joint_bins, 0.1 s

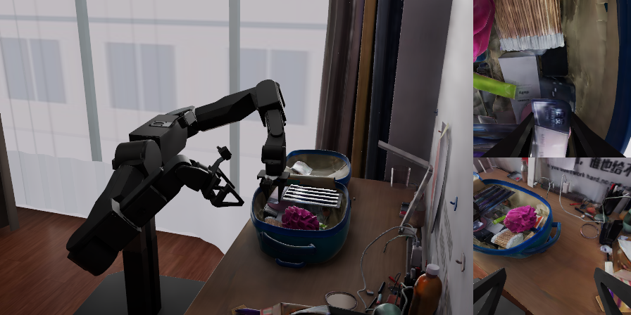R joints -11 69 -25 -122 -88 -1 74, 472 -352 269, 74 40 -54, 48 -88 1, 99. L joints 109 -11 -114 91 101 -18 -68, 523 -21 115, 2 -1 -100, -100 4 -2, 38. Torso joints 160. Base. Camera 779 -1547 827, -23 91 -34, 97 25 0

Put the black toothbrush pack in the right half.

128 128 128 128 128 128 128 252 126 128 128 128 124 130 128 0 128 128 128 128
